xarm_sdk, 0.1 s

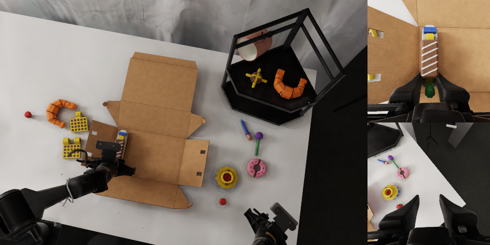R 185 -418 160, 42 -27 -87, -55 -84 0, 48. L 285 112 21, 40 1 -92, 4 -100 1, 34. Camera 122 -165 1272, 27 6 -96, 21 -98 0
right.set_servo_cartesian([185.3, -417.8, 160.0, -179.7, -29.7, -33.5])
right.set_gripper_position(411)
left.set_servo_cartesian([285.5, 111.8, 20.6, 179.5, -23.6, 2.3])
left.set_gripper_position(288)

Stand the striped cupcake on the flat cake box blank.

right.set_servo_cartesian([185.5, -417.9, 160.4, -179.6, -29.9, -33.4])
right.set_gripper_position(420)
left.set_servo_cartesian([284.1, 112.3, 17.4, 179.9, -23.0, 2.1])
left.set_gripper_position(0)
